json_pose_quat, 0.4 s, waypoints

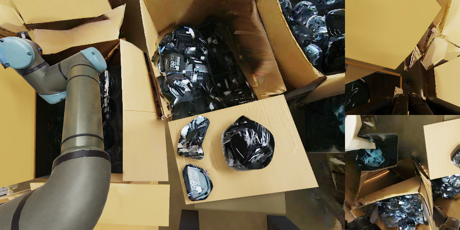R 378 -285 610, 48 1 -88, 2 100 2, 87. L 784 825 283, 43 60 -68, 81 7 58, 0. Camera 454 196 847, 12 12 -99, 1 -99 -12
{"right": {"position": [0.378, -0.285, 0.610], "rotation": [0.247, 0.012, 0.969, 0.008], "gripper": 0.087}, "left": {"position": [0.784, 0.825, 0.283], "rotation": [0.008, -0.551, -0.732, -0.401], "gripper": 0.000}}

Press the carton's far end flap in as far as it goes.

{"left": {"position": [0.780, 0.825, 0.278], "rotation": [0.009, -0.552, -0.732, -0.400]}}
